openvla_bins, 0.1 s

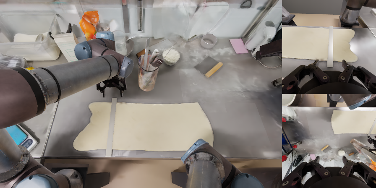R 392 -114 436, -1 -1 100, -100 -1 -1, 87. L -150 14 782, 1 86 51, -100 1 0, 87. Camera 753, 1 -46 -89

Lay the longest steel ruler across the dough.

128 128 128 128 128 128 254 114 105 103 138 129 94 255
